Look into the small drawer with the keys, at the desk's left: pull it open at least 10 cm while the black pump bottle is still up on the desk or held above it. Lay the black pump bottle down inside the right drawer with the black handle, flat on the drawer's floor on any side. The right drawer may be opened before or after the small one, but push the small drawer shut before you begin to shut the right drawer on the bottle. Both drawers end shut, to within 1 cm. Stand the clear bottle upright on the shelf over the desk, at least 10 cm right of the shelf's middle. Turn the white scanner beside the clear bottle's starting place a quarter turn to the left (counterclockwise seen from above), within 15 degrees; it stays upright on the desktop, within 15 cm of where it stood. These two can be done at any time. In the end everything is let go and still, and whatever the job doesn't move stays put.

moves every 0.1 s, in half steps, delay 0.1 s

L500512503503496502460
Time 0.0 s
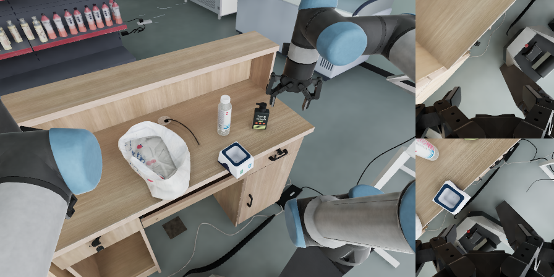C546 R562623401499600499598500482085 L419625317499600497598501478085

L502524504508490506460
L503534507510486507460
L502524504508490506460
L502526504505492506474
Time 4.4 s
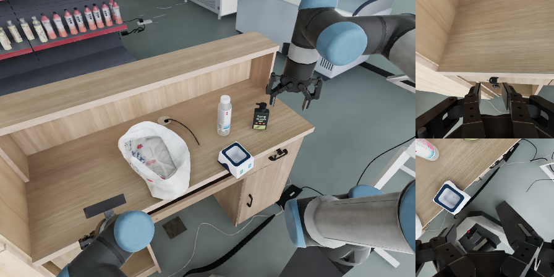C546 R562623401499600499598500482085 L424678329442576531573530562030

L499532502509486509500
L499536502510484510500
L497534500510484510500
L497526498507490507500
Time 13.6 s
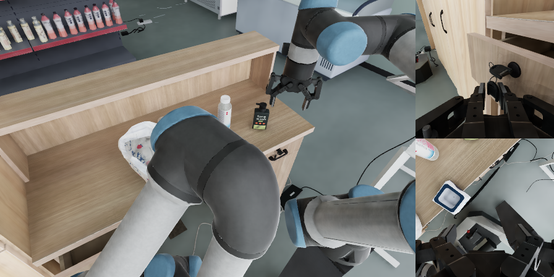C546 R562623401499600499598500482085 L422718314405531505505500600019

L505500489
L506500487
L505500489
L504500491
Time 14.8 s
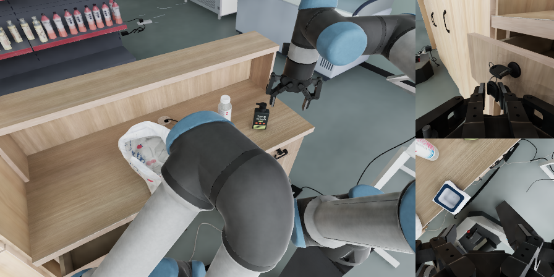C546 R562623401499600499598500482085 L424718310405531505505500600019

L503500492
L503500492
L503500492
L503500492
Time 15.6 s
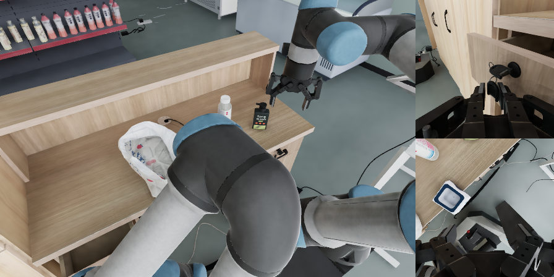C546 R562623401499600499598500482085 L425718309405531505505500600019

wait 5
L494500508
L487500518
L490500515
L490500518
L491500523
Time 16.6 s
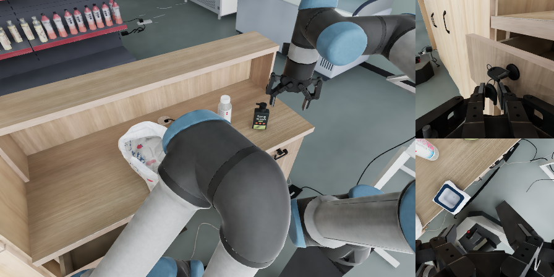C546 R562623401499600499598500482085 L423718311405530505505501600019

L485500531
L488500531
L488500531
L493500524
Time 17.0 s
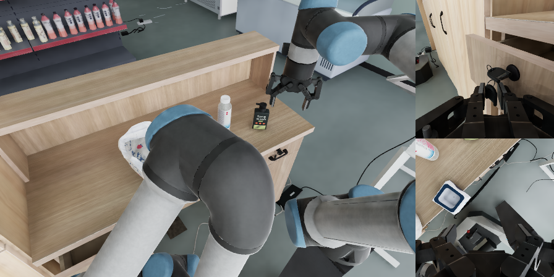C546 R562623401499600499598500482085 L420718315405530504505501600019

L492500526
L491500528
L487500532
L487500532
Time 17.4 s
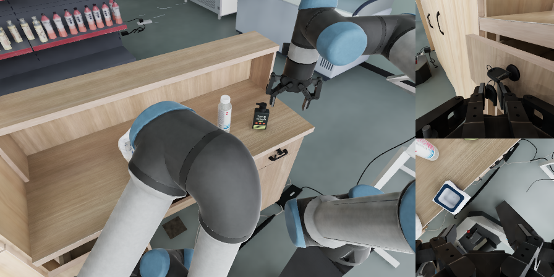C546 R562623401499600499598500482085 L417718319405530504505501600019

L489500534
L491500530
L492500529
L492500526
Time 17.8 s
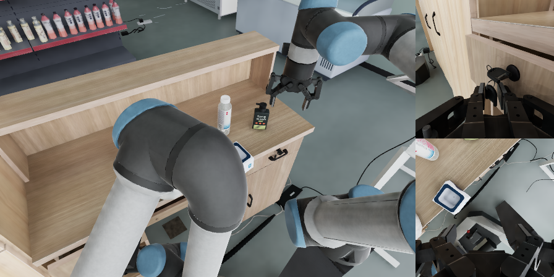C546 R562623401499600499598500482085 L415718324405530504505501600019

L493500527
L496500524
L497500522
L497500522
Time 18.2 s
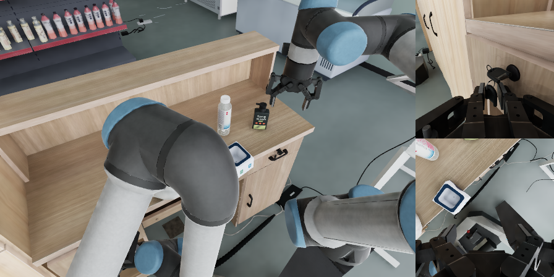C546 R562623401499600499598500482085 L413718327405530504505501600019

L497500522
L498500520
L500500514
L500500514
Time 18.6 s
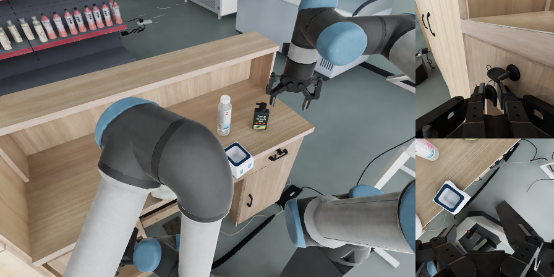C546 R562623401499600499598500482085 L411718329405530504505501600019

L500500514
L499500516
L500500514
L501500513
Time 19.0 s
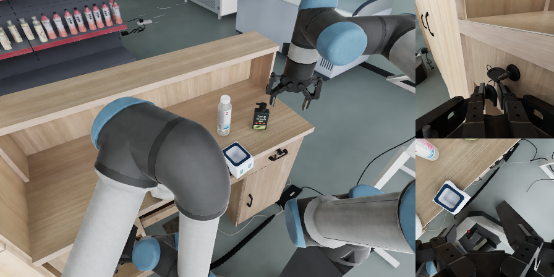C546 R562623401499600499598500482085 L410718331405530504505501600019

L501500513
L501500513
L501500513
L502500511
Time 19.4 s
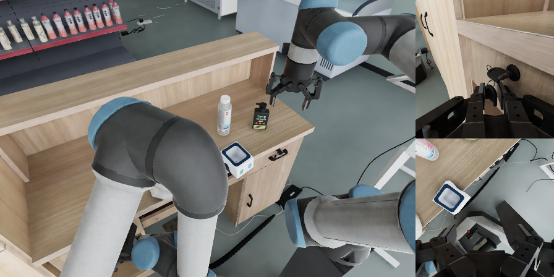C546 R562623401499600499598500482085 L410718332405530504505501600019

L502500511
L501500513
L501500513
L501500513
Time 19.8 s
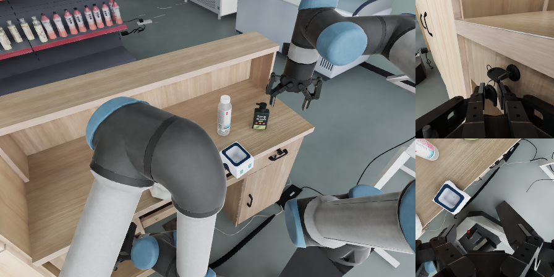C546 R562623401499600499598500482085 L409718332405530504505501600019

L502500511
L501500513
L501500513
L501500513
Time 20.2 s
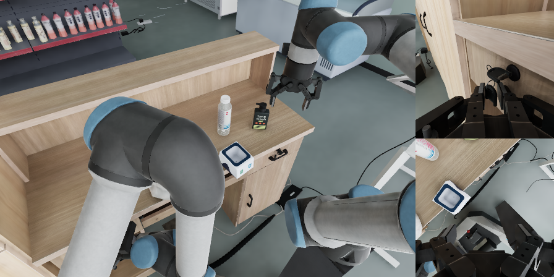C546 R562623401499600499598500482085 L409718333405531504505501600019

L503500509
L504500508
L504500508
L504500508
L504500508
L504500508
L504500508
L504500508
R497504505504498501500 L515496506503500500511
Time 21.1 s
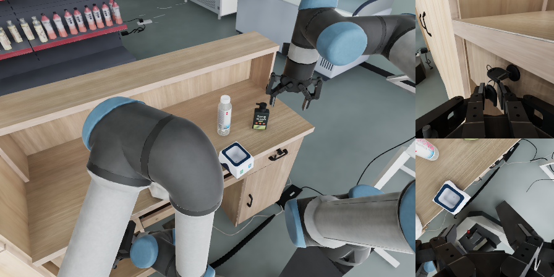C546 R562623401499600499598500482085 L409718334405531504505501600019

R491508509509496501500 L527492504503500500511
R486512512510494502500 L537490504503500500511
R486512512510492502500 L535490502
R491510509506494502500 L528492502
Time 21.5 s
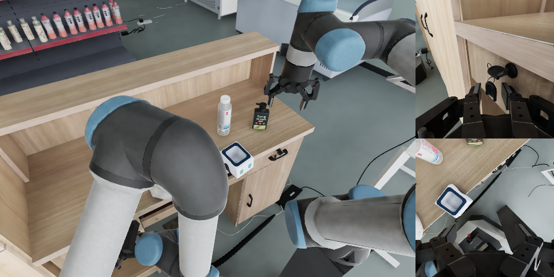C546 R561624403498600504599502484085 L412717333405530504505501600030

R491512509509494501500 L528490502500502497500
R488512511509494501500 L529486503
R484516513513492502500 L532482503498504496500
R485514514513492502500 L532482500498504496500
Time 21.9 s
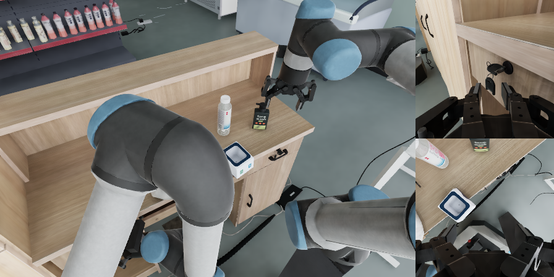C546 R559626405497599510599504488085 L417715333405531505506502600030

R485516514513492502500 L532482500498506496500
R486514512510492502500 L532482500
R482516515513492502500 L522476500496508495500
R481518516515490503500 L513472499492510490500
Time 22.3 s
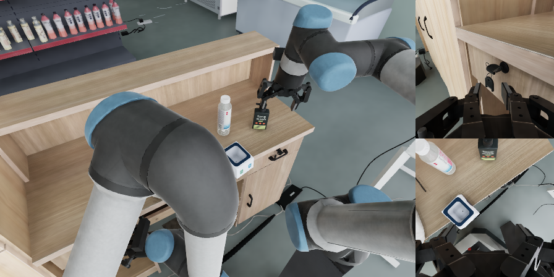C546 R556629408495598517600506493085 L422712333406532507509504600030

R479520520518490503500 L507470497491514489500
R480520518517488504500 L508470499490514490500
R485514514513492502500 L508478499492510494500
R485516514512492501500 L507476500493510493500
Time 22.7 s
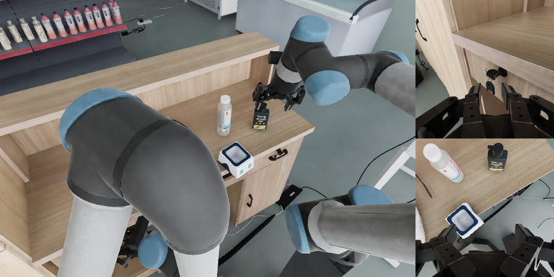C546 R553632411492596527600508500085 L423707332408538512517509598030

R484516516513492502500 L506476499493512493500
R480522518515488503500 L507470497490516490500
R480520518517488504500 L507470497490516490500
R485516514512492501500 L506478499493510493500
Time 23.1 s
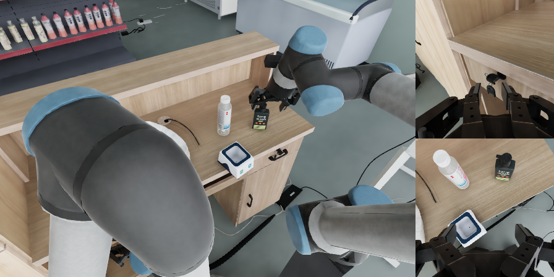C546 R550635414489593535599509507085 L423703332411543517525514596030

R485516514513492502500 L506478499493510493500
R484516516513492502500 L507476497491510491500
R480522518517490504500 L507470497490514490500
R480522518515490503500 L507470497490514490500
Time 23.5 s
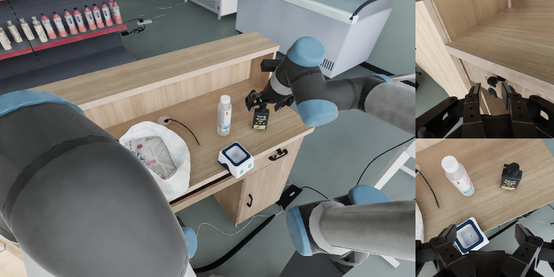C546 R547637417486590542599510512085 L424699331414547520531518593030

R484518513512492501500 L506478499493512493500
R484516513512492501500 L507478497493510493540
R482516515513492502500 L507476497491512491540
R480522518517488504500 L507470497490514490540
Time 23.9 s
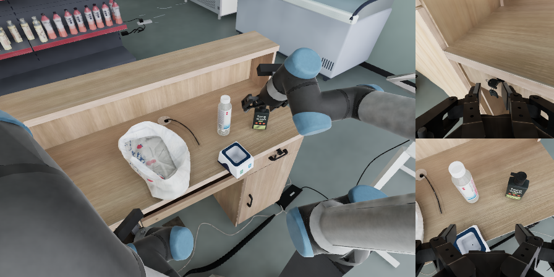C546 R544640420482585550598510519085 L424694331418552523539522589036

R480522518518488503500 L507470497490514490540
R485516514512492501500 L504478498493510493532
R485516514512492501500 L505478496493510493520
R484516516513492502500 L503476495491512491508
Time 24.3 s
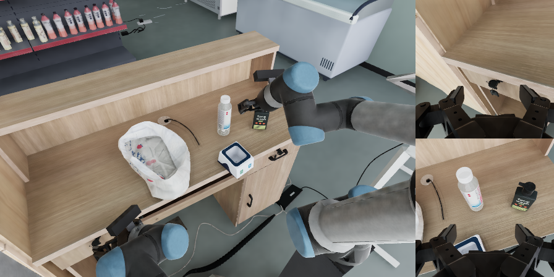C546 R541643424478580556596509525085 L425689330423558526548525584081

R480522518517488504500 L505470496490514490500
R480520518517490504500 L505472496490514490500
R486516512510492502500 L505480496492510494500
R485516514512492501500 L503480495492510494500
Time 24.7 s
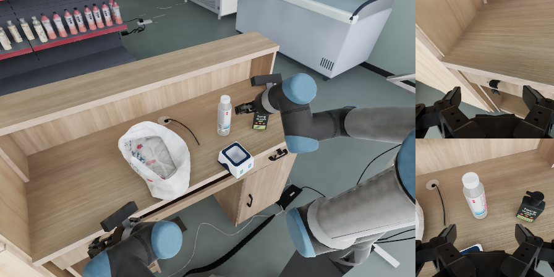C546 R537646427472573562594509532085 L426684329428563529556527578085

R484516516513492502500 L503476495490510493500
R480522518516490501500 L505472496490514490500
R482518515515492503500 L507474497491512491500
R484518513512492501500 L506478499493510493500
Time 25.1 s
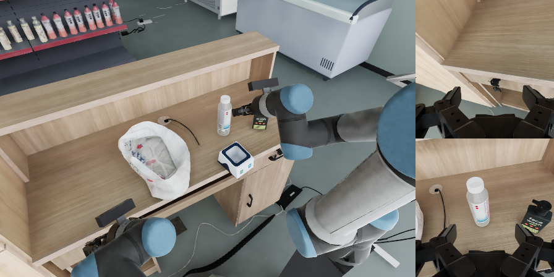C546 R535649430468567567593506537085 L426680328433568530562530572085

R486516512510492502500 L504482501495506494500
R488514511509492501500 L503486500496506495500
R489514509509494501500 L503488500498504496500
R490512508509494501500 L503488500498504496500
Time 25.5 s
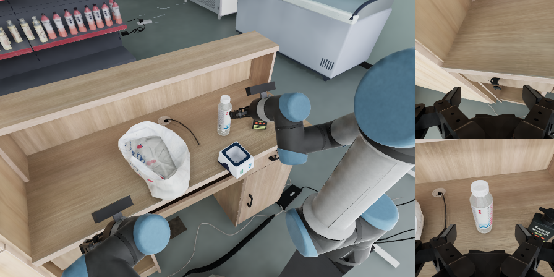C546 R532651432464562570591505542085 L427678328436571530566531569085

R490512508509494501500 L504490501498504496500
R493510507507494500500 L504492501498504496500
R493510507504496501500 L504492501
R494510505504498501500 L503492500498502496500
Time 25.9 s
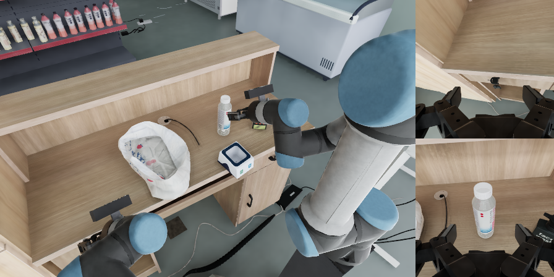C546 R530652434461558572589503545085 L427676328438572530568531566085

R494508505504498501500 L504492501
R494508505504498501500 L503494502
R495506504504496501500 L503496502
R495506504 L503496502
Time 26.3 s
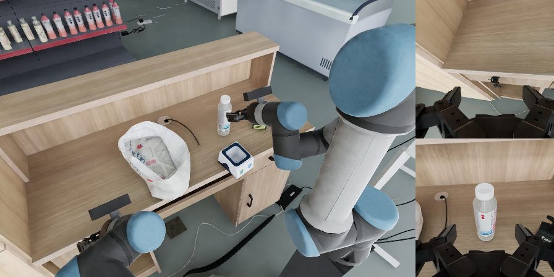C546 R529654435460555573588502547085 L427675328439573530569531565085

R497504505504498501500 L503496502
R497506505 L503498502
R498504503503498500500
R496504502
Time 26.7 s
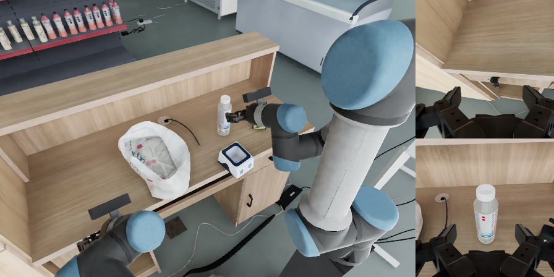C546 R529654435459553574588501548085 L427675328439573530569531565085

R498504503503498500500
R497506505503498502500
R497504505
R496504502502498501500
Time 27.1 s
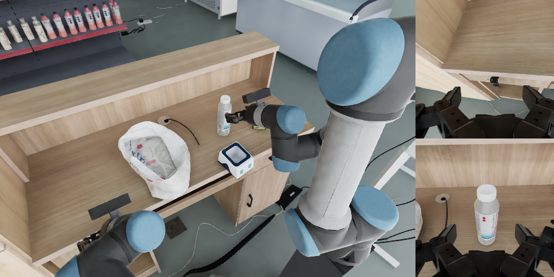C546 R528655436458552574587501549085 L427675328439573530569530565085

R496504502503498500500
R498506503
R497506505503498500500
R498504503
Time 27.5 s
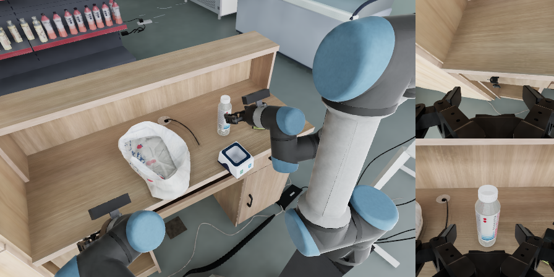C546 R527655436457551575587500550085 L427675328439573530569530565085

hold
hold
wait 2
R496506509
R495514518
